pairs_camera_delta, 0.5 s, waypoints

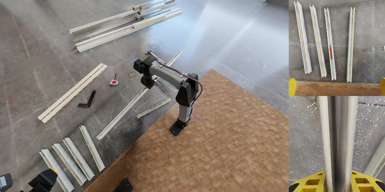R 29 -77 664, 6 38 92, 75 59 -29, 18. L -384 318 293, -33 7 94, 72 -62 30, 93. Camera 729, 0 -44 -90

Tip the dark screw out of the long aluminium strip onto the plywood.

R: position x=-27 y=+48 z=+91 rotation rx=-4.4 ry=-0.9 rz=+5.6 grip=-18 | L: position x=+0 y=+0 z=+0
